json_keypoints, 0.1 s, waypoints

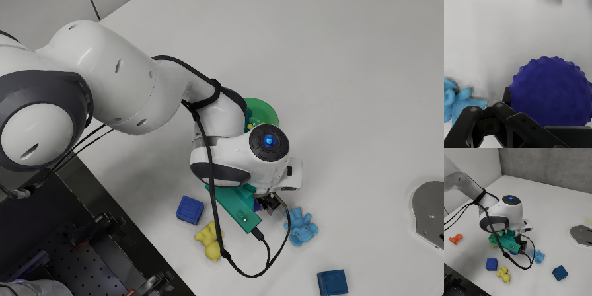R 509 -110 81, -2 0 -100, 4 100 0, 81. Camera 280 -245 1082, 24 26 -94, 72 -69 0
{"arm": {"points": [511.6, -110.6, 201.0, 506.8, -160.3, 80.8, 510.8, -59.8, 81.2]}}

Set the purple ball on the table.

{"arm": {"points": [514.4, -98.9, 186.5, 511.1, -129.2, 66.6, 516.1, -69.0, 66.5]}}
